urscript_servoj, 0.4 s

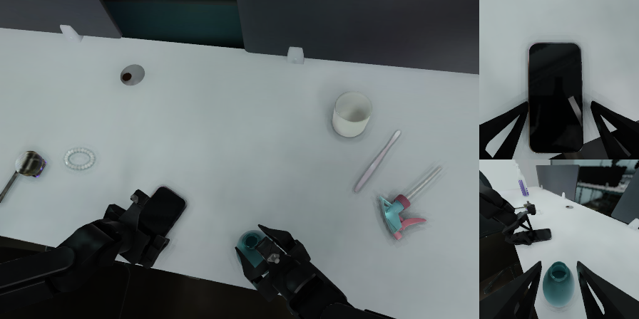R joints 64 146 -41 -121 -111 -20 -20, 448 -51 142, 59 72 -37, 77 -63 0, 54. L joints 92 -47 -112 109 98 33 -41, 469 195 17, 38 -20 -90, -45 -89 1, 98. Camera 326 -126 830, 37 16 -92, 13 -98 -12
servoj([1.1105, 2.5454, -0.7210, -2.1045, -1.9332, -0.3404, -0.3454]) # right
rq_move(117) # right
servoj([1.6099, -0.8290, -1.9505, 1.9034, 1.7172, 0.5687, -0.7131]) # left
rq_move(5) # left

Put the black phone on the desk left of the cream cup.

servoj([0.9381, 2.3693, -0.5927, -2.1305, -1.7780, -0.1312, -0.2048]) # right
rq_move(115) # right
servoj([1.6237, -1.0047, -1.9290, 2.1519, 1.6380, 0.6519, -0.5242]) # left
rq_move(0) # left
